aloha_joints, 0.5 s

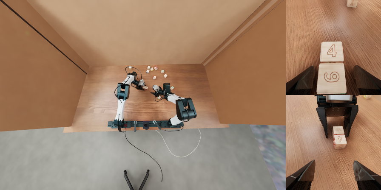R joints 10 101 41 13 -42 -40, 357 -80 73, 40 73 -56, 90 -44 7, 61. L joints -14 151 118 -66 55 101, 417 12 15, -28 -78 -55, -94 33 0, 61. Camera 27 36 906, 32 -1 -95, -1 -100 1
[-0.253, 2.629, 2.054, -1.159, 0.966, 1.770, 0.65, 0.179, 1.754, 0.710, 0.234, -0.727, -0.690, 0.65]

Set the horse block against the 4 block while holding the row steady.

[-0.278, 2.633, 2.040, -1.127, 1.058, 1.730, 0.67, 0.024, 1.396, 0.444, 0.085, -0.683, -0.732, 0.66]
